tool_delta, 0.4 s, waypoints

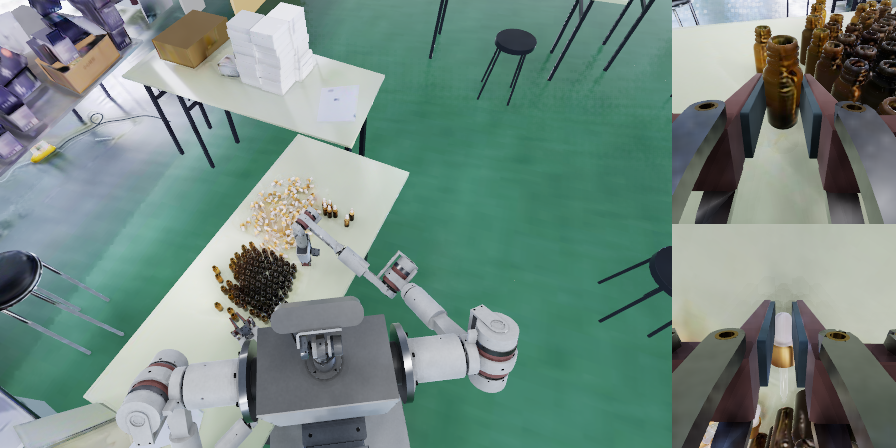R -143 1307 654, 2 99 12, -5 12 -99, 11. L -397 1284 414, -64 35 68, 73 0 69, 21. Camera 1334, -2 84 54, 100 2 0

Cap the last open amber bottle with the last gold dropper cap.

R539450465500499466492 L564518480517500494493
